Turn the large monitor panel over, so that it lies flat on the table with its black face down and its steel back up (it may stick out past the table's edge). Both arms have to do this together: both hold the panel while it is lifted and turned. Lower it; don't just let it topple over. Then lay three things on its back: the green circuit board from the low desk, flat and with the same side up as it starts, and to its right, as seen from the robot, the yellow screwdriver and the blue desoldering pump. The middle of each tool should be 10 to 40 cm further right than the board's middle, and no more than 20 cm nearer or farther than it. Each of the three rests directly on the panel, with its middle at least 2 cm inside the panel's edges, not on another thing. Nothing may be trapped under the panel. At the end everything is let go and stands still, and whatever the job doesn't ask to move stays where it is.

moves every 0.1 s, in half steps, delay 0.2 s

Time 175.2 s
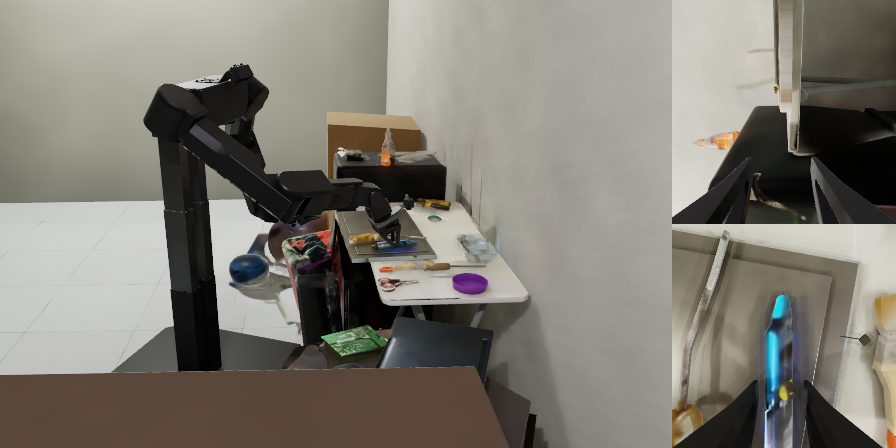C520 R546685707540591511529499404035e471623651 L488690801600500499500600500043e421635846

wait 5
R493484498
R486468497
R472442489499496496500
R464424473496494495500
R461432457491486493500
R460448451486482490500
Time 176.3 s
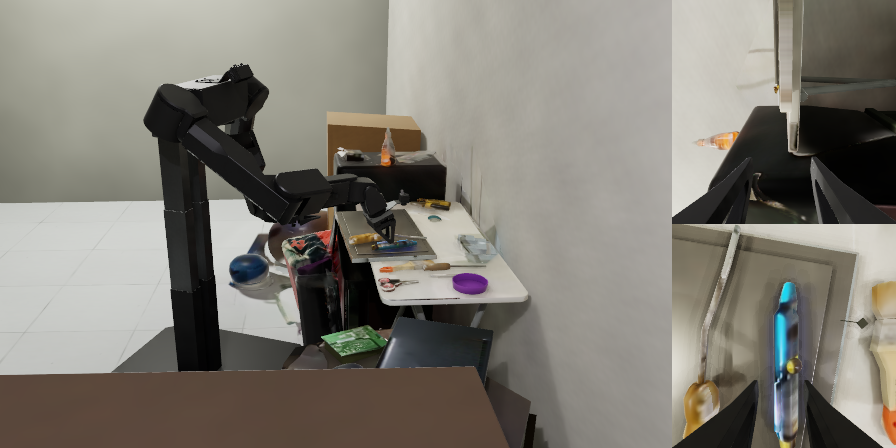C520 R540680706539591511528500404035e470622647 L488690801600500499500600500043e421635846

R449470448483480494500
R467482468488488496500
R470482466487488494500
R463480456482482492500
R450484440479480495500
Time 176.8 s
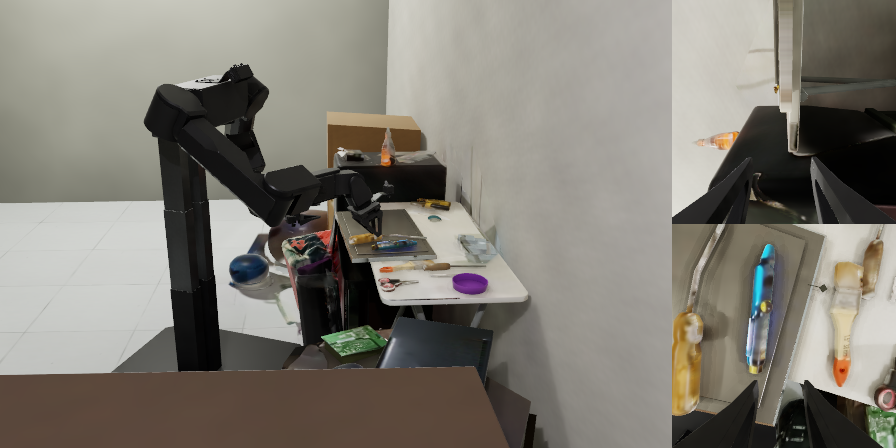C520 R531672696542590507539489408035e464617632 L488690801600500499500600500043e421635846

R452492428476486494495
R454494438476486492495
R449498448479486495500
R453504443476490494500
R458510437473492491500
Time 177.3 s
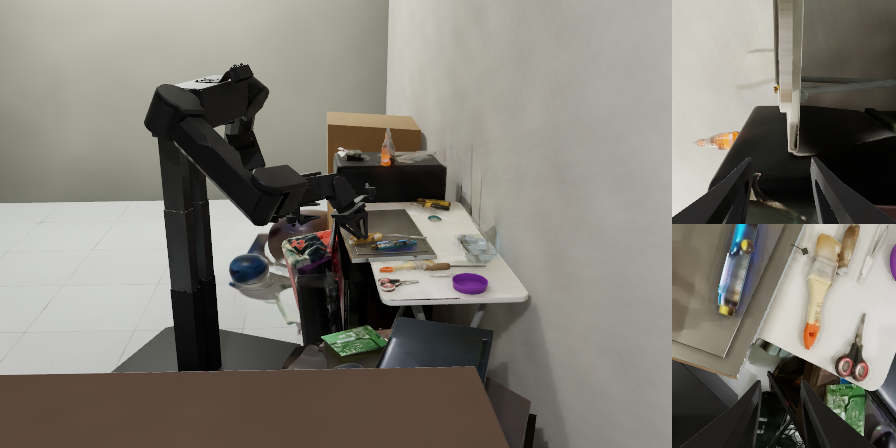C520 R520672683547588496549470418030e459612621 L488690801600500499500600500043e421635846

R458516445476494494500
R460524444476498494500
R464530443474500493500
R462536448475500496500
R460548451477504496500
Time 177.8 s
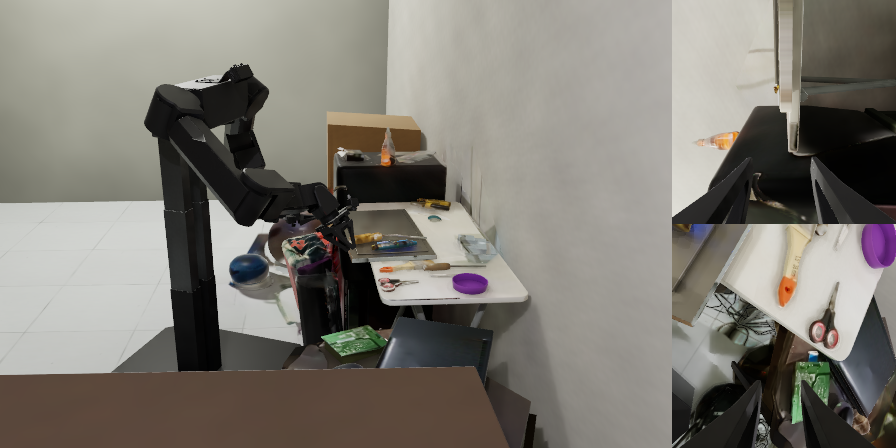C520 R511675670556580480549448430030e453611615 L488690801600500499500600500043e421635846

R462556448475506494500
R466554453478506498500
R472556446477510496500
R477556443473514491500
R476560451477512496500
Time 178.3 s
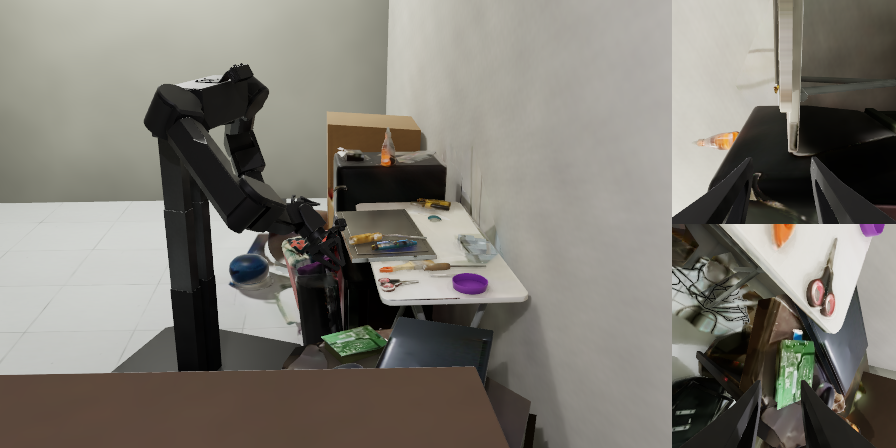C520 R505684660562569463541431440030e451616616 L488690801600500499500600500043e421635846

R477562460477510496500
R488550466477508489500
R487554475481508494500e480554522
R490536484487504499500e476540511
R491528482491508499500
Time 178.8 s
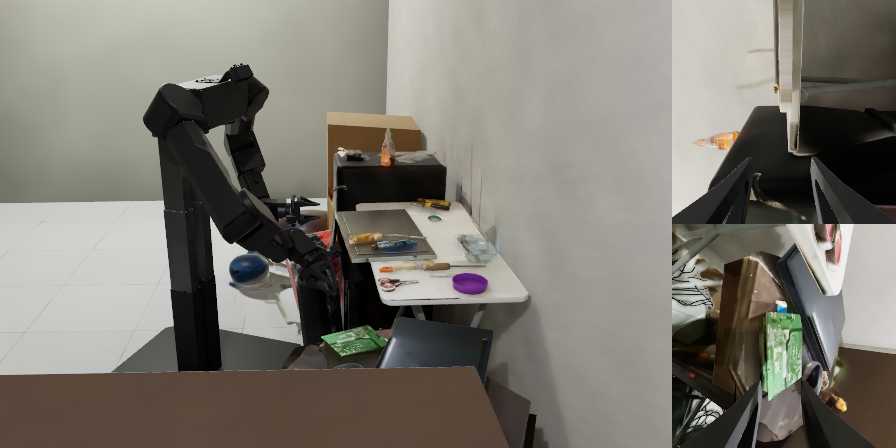C520 R500696648563554444529417452030e448625619 L488690801600500499500600500043e421635846

R501516480489506493500
R503518484489506493500
R494524496492504496500e483530513
R497520499495500498500e480528509
R495518491496504500500
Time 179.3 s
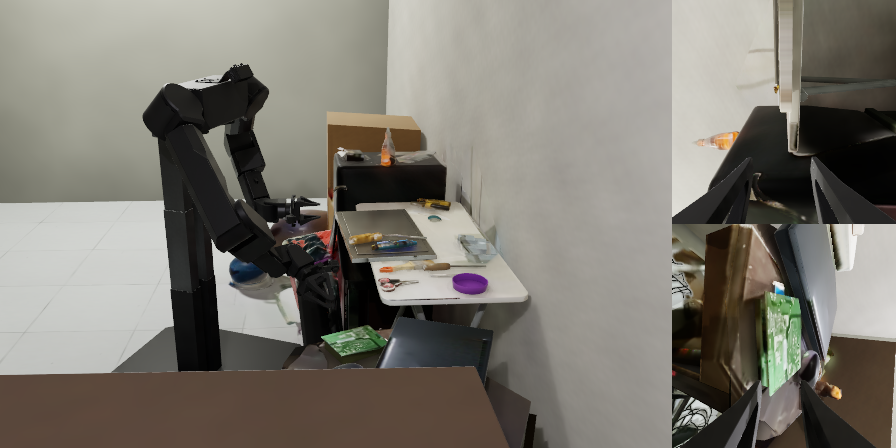C520 R498702643562546436523412459030e445633622 L488690801600500499500600500043e421635846

R500510487493504498500
R502510493494504496500
R500512500494502496500
R500512504
R502506506e491510503
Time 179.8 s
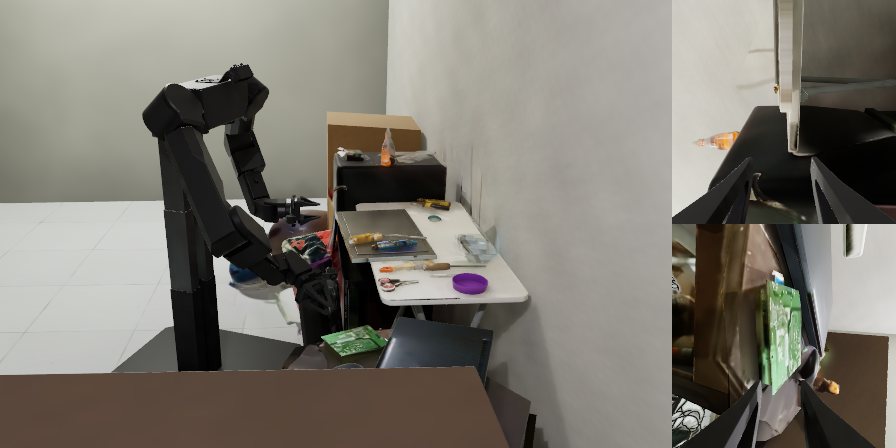C520 R497705640561541432520409463030e442637623 L488690801600500499500600500043e421635846

R504502505e492508501
hold
hold
Re475512494
Re450528491
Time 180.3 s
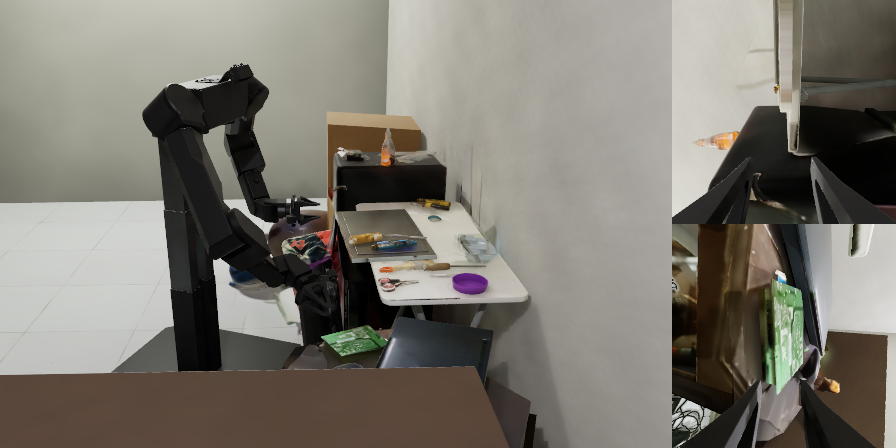C520 R496706640561540432520409464030e440639624 L488690801600500499500600500043e421635846

R492504496e433538491
R490502491e429538492
R494496485e424538496
R498496490e419542504
R494502496e416548514
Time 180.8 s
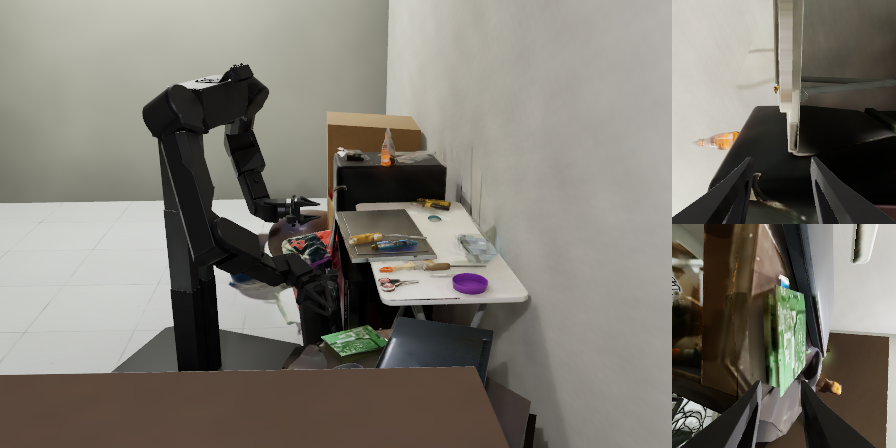C520 R497707642561541432520409463030e430645624 L488690801600500499500600500043e421635846

R493502494e415550523
R499500496e417550530
Re421550540
Re422552550
R494502496
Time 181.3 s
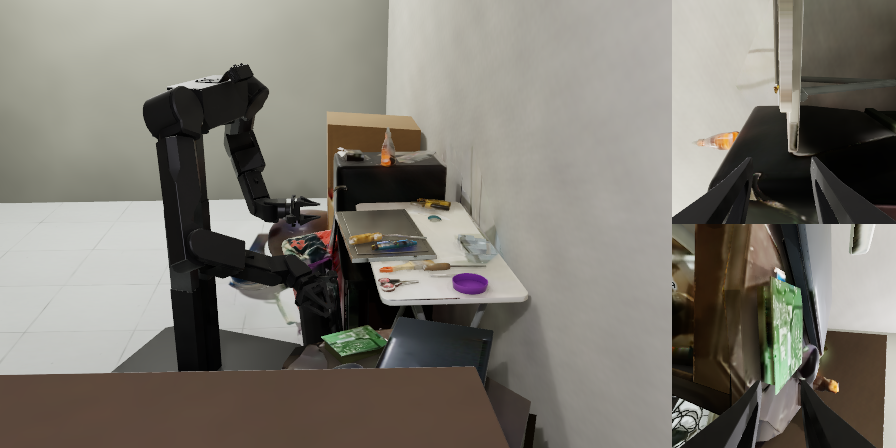C520 R497706640561540432520409464030e416653626 L488690801600500499500600500043e421635846

R488504485
R496500484
R495500487
R493506494
R497502499
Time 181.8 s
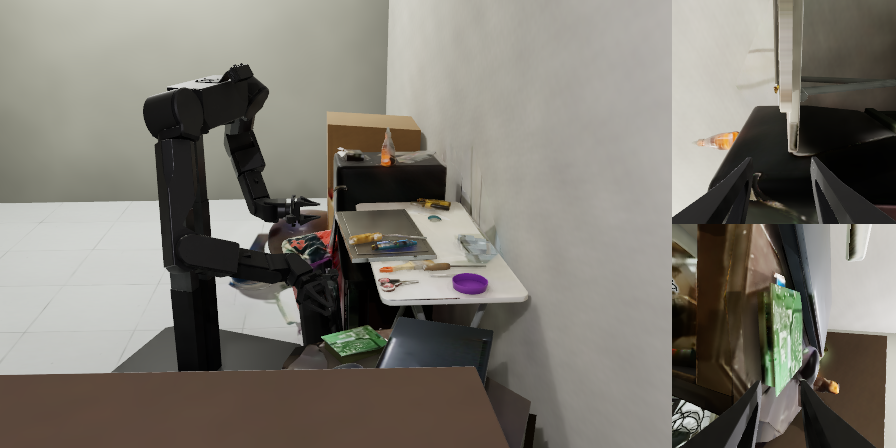C520 R497706641561540432520409464030e409658631 L488690801600500499500600500043e421635846

hold
R503498501
hold
hold
hold
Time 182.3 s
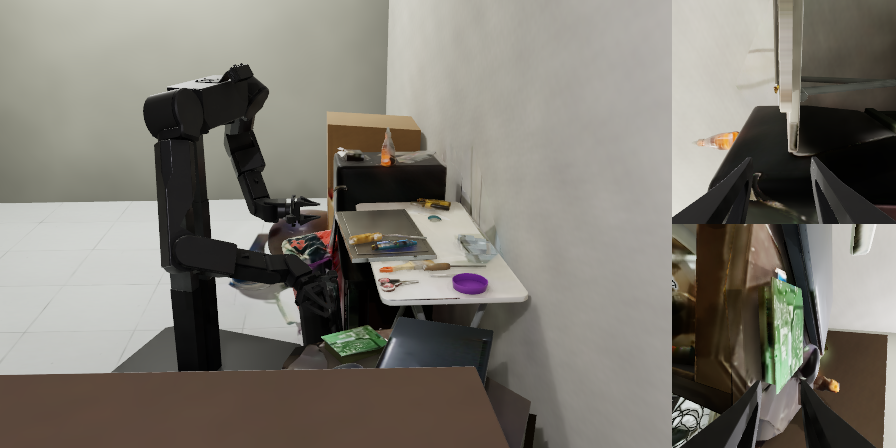C520 R496707640560540431520409464030e408659632 L488690801600500499500600500043e421635846

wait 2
R521512482
R537522467
R530524461
R533510456
R530510461
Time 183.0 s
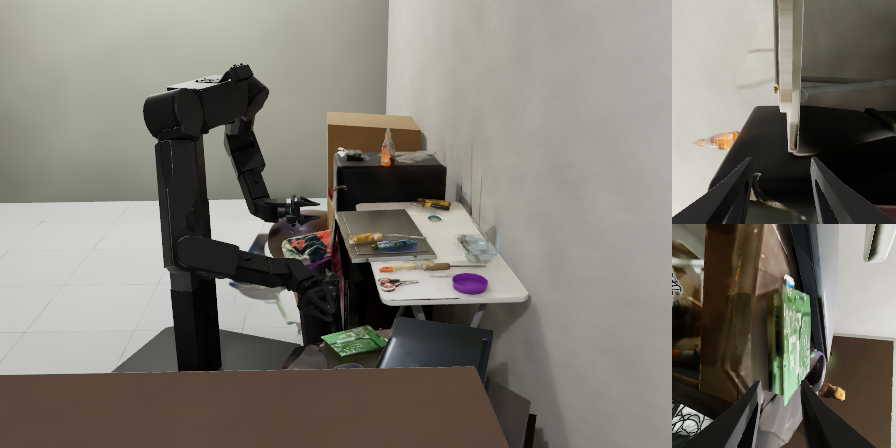C520 R499710639562541433521409464030e409659633 L488690801600500499500600500043e421635846

R527510464
R524508468
R521504471
R518502474
R517502477
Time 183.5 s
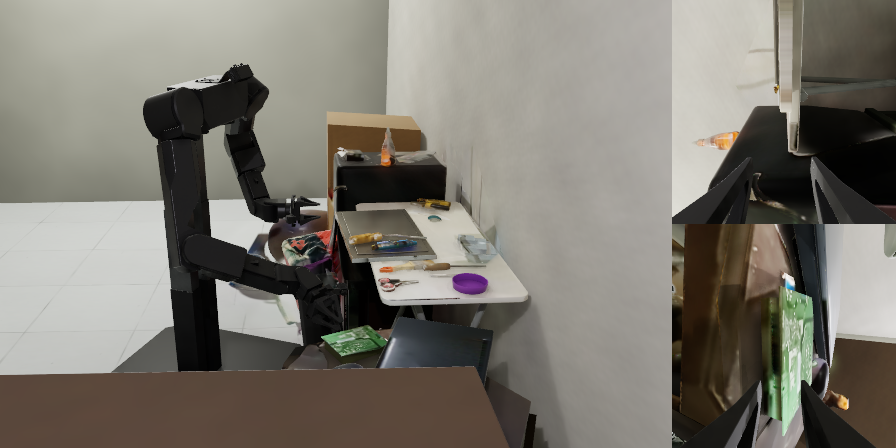C520 R504713633561541433521409464030e413659633 L488690801600500499500600500043e421635846

R517500477
R519500476
R520498478
R515496482
R510494486
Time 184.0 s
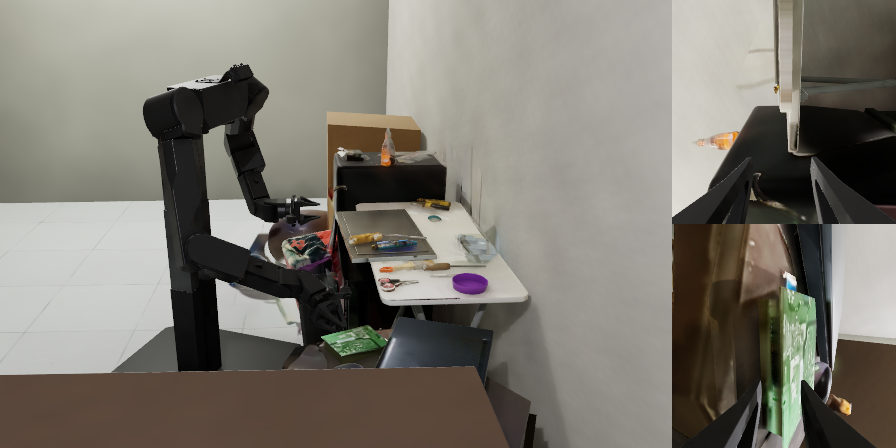C520 R506715630561541433522409464030e415659634 L488690801600500499500600500043e421635846

R508494488
R508494488
R507494491
R504498494
R501500497500500500470
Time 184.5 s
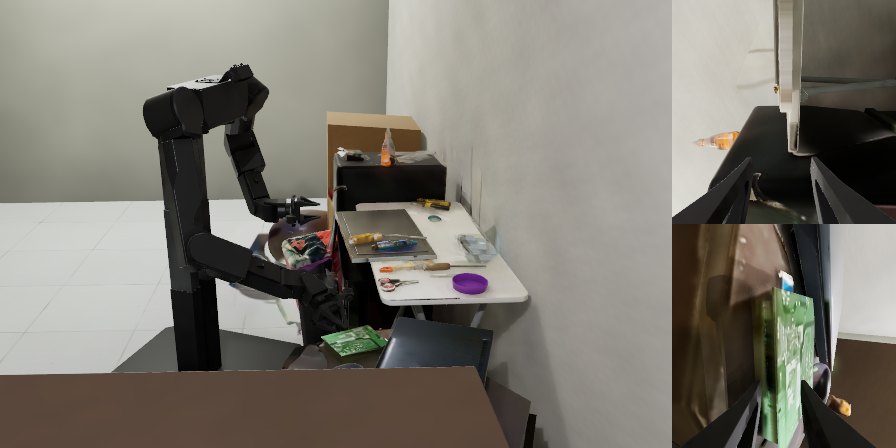C520 R508715629561541432521409464030e416658634 L488690801600500499500600500043e421635846

R502500499500500500470
R502498499500500500486
hold
hold
hold
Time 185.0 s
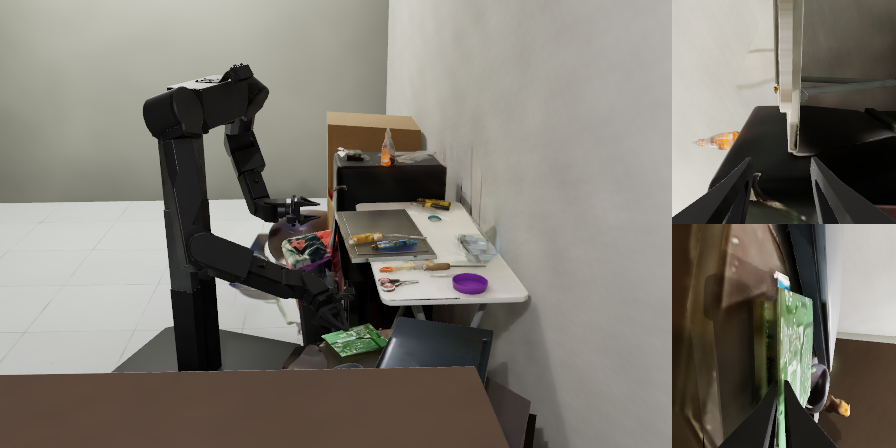C520 R508714628561541432520409464005e417658633 L488690801600500499500600500043e421635846

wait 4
R496490500495500498497
R493480498487500494497
R491468499479498489497
R487464500476496486497
R483462500472496487500
R478464498470498488500
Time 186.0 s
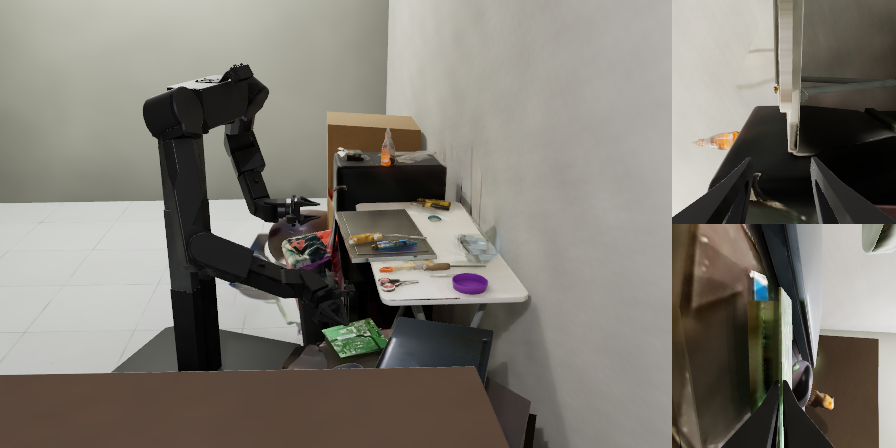C520 R509709627562529427514405473002e417658633 L488690801600500499500600500043e421635846

R478452491469498486500
R477444485468498488500
R482428485480498492500
R488414492490498495500
R496398500495496493500
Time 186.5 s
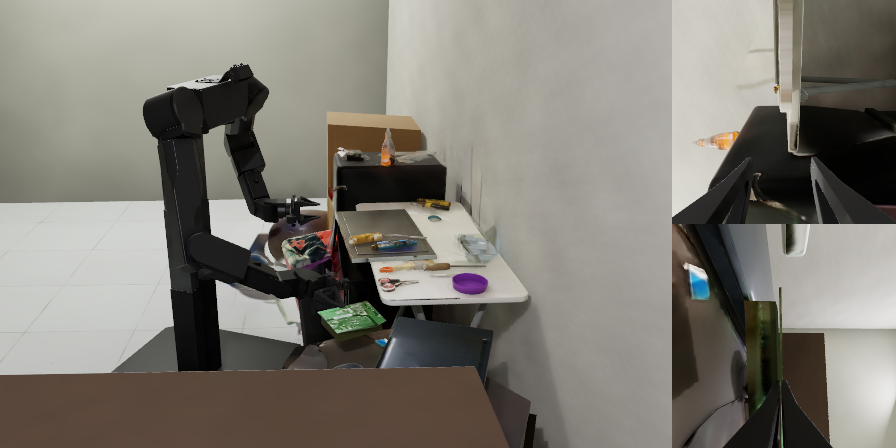C520 R506696628564504423503400497001e415657631 L488690801600500499500600500043e421635846

R499392503498494494500
R504422500500496494500e480486475
R505456496499496492500e486498492
R495488493
R491502499
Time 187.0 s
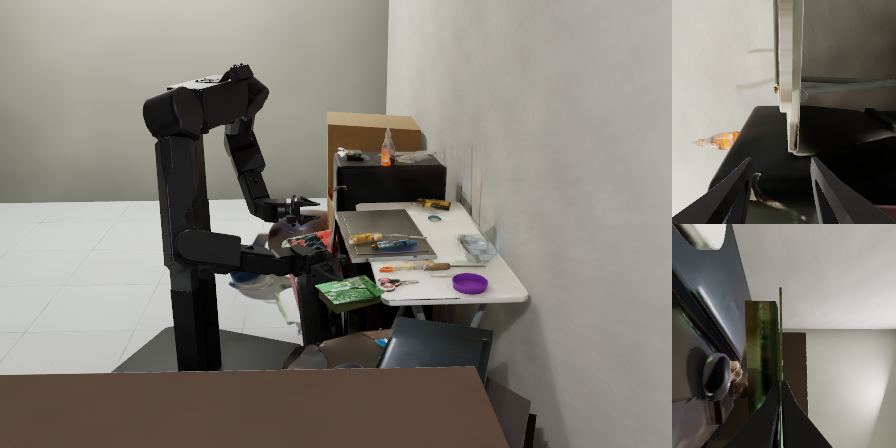C520 R505677627565501424501400499001e411652623 L488690801600500499500600500043e421635846

R492502501
R494500500
R496500500
hold
hold
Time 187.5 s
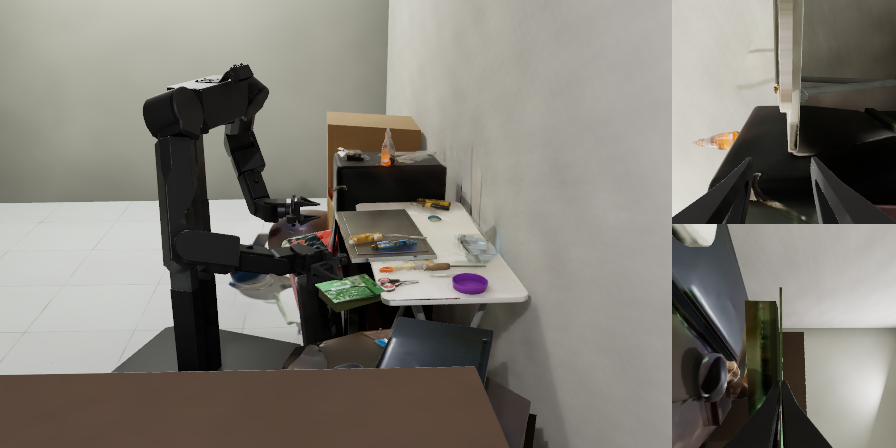C520 R505677627565500424500400500001e410653623 L488690801600500499500600500043e421635846

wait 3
R514492508498490501500
R526488518498482501500
R539480530499472498500
R553472540499464498500
R556462543499464498500
R555462546499464498500
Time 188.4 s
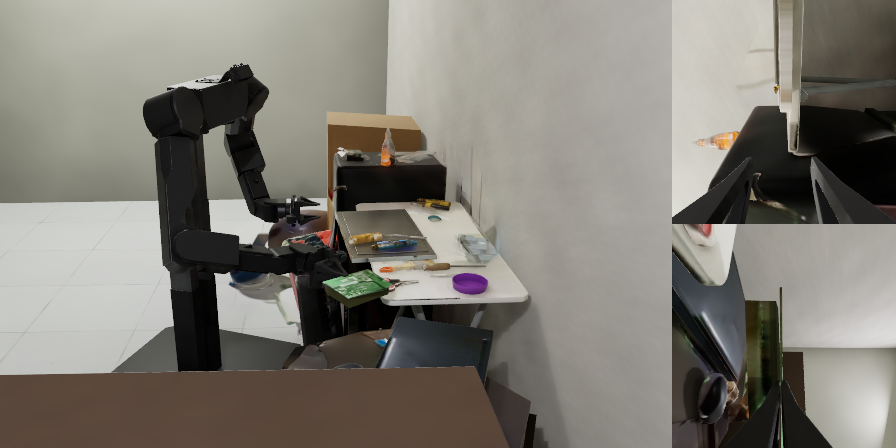C520 R510676633577501436501400500001e411652622 L488690801600500499500600500043e421635846

R533476526499480498500
R526480531499482498500
R535482549500470500500
R532480540501476497500
R527474539500480496500
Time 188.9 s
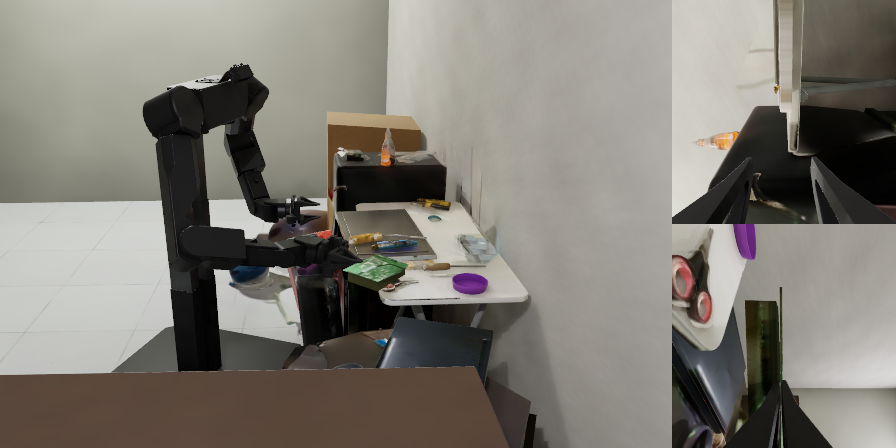C520 R519672644591501459501400501001e415648620 L488690801600500499500600500043e421635846

R527480556500476500500
R526480559500476500500
R522478564503478497500
R516482573503478497500
R515486588504476499500
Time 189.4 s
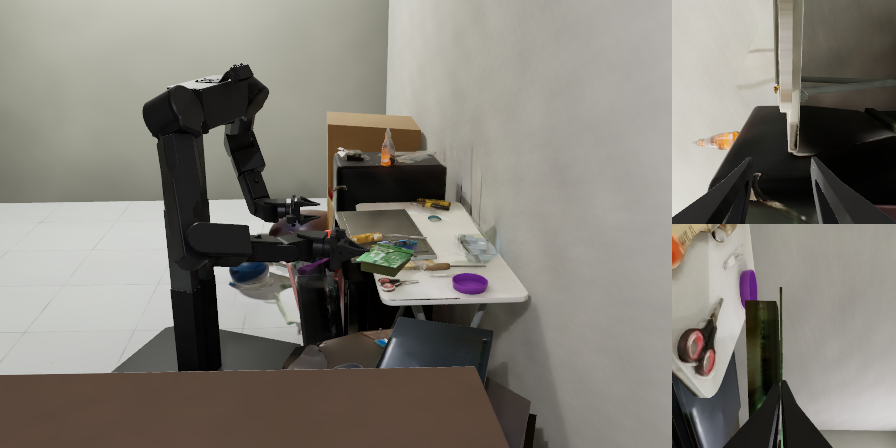C520 R524669655598500478501400502001e419646619 L488690801600500499500600500043e421635846

R515484565503484497500
R510480562503488497500
R505484573501486497500
R505482594502480495500
R507482570503486497500
